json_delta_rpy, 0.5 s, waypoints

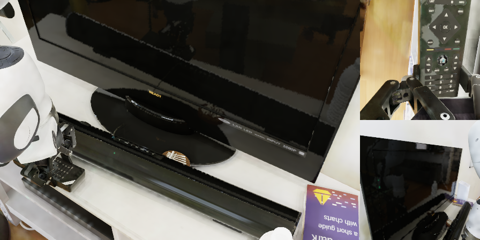R 293 113 25, 9 3 -100, 95 29 9, 55. Camera 91 -446 766, 49 47 -73, 70 -72 0

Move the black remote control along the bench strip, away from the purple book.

{"arm": {"position": {"x": 2.0, "y": 4.0, "z": -6.5}, "rotation": {"roll": 0.4, "pitch": -0.3, "yaw": 0.0}, "grip": 0.80}}
